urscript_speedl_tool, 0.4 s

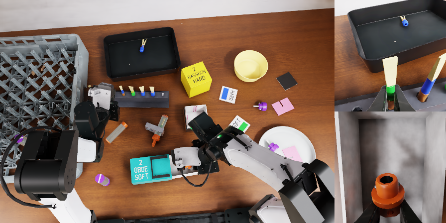R 75 885 166, -30 95 -7, -18 1 98, 20. L -197 850 396, 21 36 91, 98 0 -22, 8. Camera 915, -1 93 36, 100 1 0

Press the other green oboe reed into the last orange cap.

speedl(in_tool([0.003, -0.001, -0.075, -0.01, 0.02, 0.00]), a=5) # right
rq_move(212) # right
speedl(in_tool([0.040, -0.003, -0.009, 0.00, 0.02, 0.00]), a=5) # left
rq_move(249) # left
